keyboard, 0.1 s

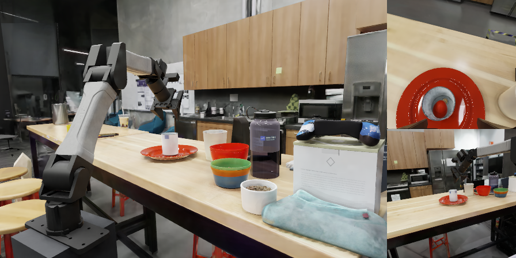R -103 90 1033, 32 65 69, 91 0 -42, 73. Camera 263, 0 13 99, 100 3 0

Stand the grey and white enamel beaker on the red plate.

-
